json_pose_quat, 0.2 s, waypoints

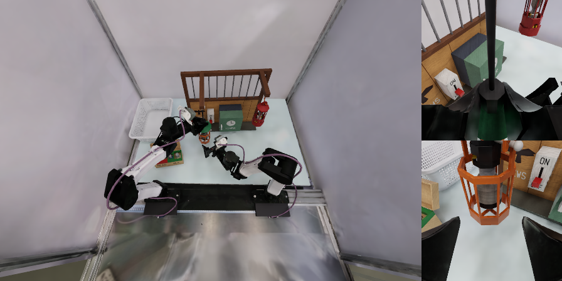R 272 35 164, 83 56 4, 56 -83 -3, 84. L 318 60 302, 58 -81 1, -81 -58 1, 28. Camera -180 7 961, 50 2 -86, 1 -100 -2
{"right": {"position": [0.272, 0.035, 0.164], "rotation": [0.219, -0.664, -0.193, -0.688], "gripper": 0.084}, "left": {"position": [0.318, 0.060, 0.302], "rotation": [0.327, 0.627, -0.321, 0.630], "gripper": 0.028}}

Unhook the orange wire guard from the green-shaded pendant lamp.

{"right": {"position": [0.287, 0.049, 0.150], "rotation": [0.212, -0.678, -0.200, -0.674]}, "left": {"gripper": 0.000}}
